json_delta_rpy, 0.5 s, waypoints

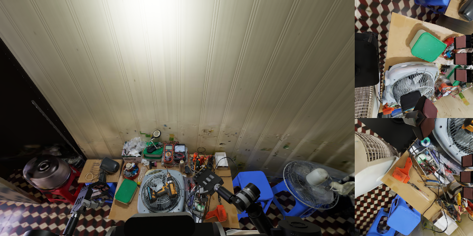R 366 -222 373, -14 69 -71, 80 -34 -49, 95, tips -31 88 164, 15 187 208, 10 213 185, 13 233 155. L 387 446 305, 46 -88 15, -68 -24 69, 84, tips -26 -96 159, -2 -183 189, -7 -206 164, -9 -224 134. Camera -48 -41 1521, 69 -2 -73, -4 -100 -1

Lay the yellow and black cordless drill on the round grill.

{"right": {"position": {"x": -1.1, "y": -7.4, "z": -0.1}, "rotation": {"roll": 0.1, "pitch": 0.0, "yaw": -0.1}, "thumb": {"thumb_x": 0.2, "thumb_y": 0.0, "thumb_z": 0.2}, "index": {"index_x": -0.2, "index_y": -0.4, "index_z": -0.4}, "middle": {"middle_x": 0.2, "middle_y": 0.0, "middle_z": 0.0}, "ring": {"ring_x": 0.1, "ring_y": 0.1, "ring_z": 0.1}}, "left": {"position": {"x": 0.2, "y": 0.0, "z": 0.1}, "rotation": {"roll": -0.1, "pitch": 0.0, "yaw": 0.0}, "grip": 0.68, "thumb": {"thumb_x": 0.8, "thumb_y": -0.4, "thumb_z": -0.4}, "index": {"index_x": -0.2, "index_y": 0.2, "index_z": -0.1}, "middle": {"middle_x": -0.2, "middle_y": 0.3, "middle_z": -0.2}, "ring": {"ring_x": -0.1, "ring_y": 0.1, "ring_z": -0.1}}}
